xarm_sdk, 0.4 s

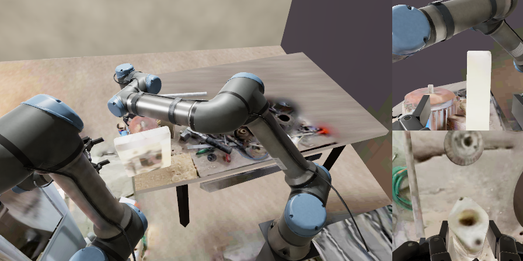R 608 131 95, -15 -7 -99, 1 -100 6, 44. L 378 258 259, 11 -98 16, -96 -15 -23, 88. Camera -256 90 953, 67 -17 -72, -25 -97 0
right.set_servo_cartesian([607.5, 130.7, 94.9, 176.3, 8.8, 0.2])
right.set_gripper_position(427)
left.set_servo_cartesian([377.6, 258.3, 258.6, -54.9, -73.7, 152.5])
left.set_gripper_position(850)

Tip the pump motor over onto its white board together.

right.set_servo_cartesian([607.5, 130.7, 94.9, 176.3, 8.8, 0.1])
right.set_gripper_position(50)
left.set_servo_cartesian([368.3, 238.9, 255.7, -52.5, -70.8, 146.4])
